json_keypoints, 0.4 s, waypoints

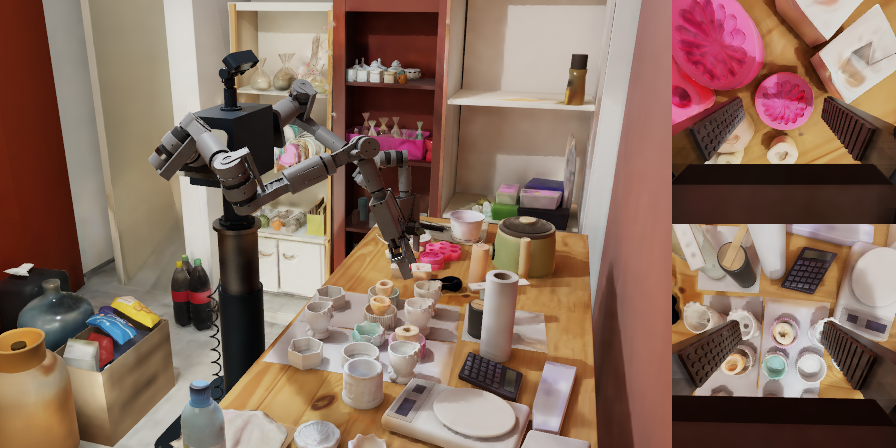R 630 -379 228, 39 6 -92, 15 -99 0, 79. L 498 153 42, 8 -5 -100, -52 -85 1, 79. Camera 932 -1741 851, -32 88 -34, 94 34 0
{"right": {"points": [583.0, -386.3, 338.3, 622.7, -330.0, 228.3, 637.2, -428.1, 228.0]}, "left": {"points": [488.4, 158.9, 161.5, 471.7, 110.2, 42.3, 523.5, 194.8, 41.7]}}

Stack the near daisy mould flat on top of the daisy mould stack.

{"right": {"points": [583.1, -383.9, 334.7, 621.7, -327.4, 224.0, 637.0, -426.8, 224.3]}, "left": {"points": [487.1, 157.6, 132.2, 471.1, 108.1, 13.0, 522.1, 194.7, 12.5]}}
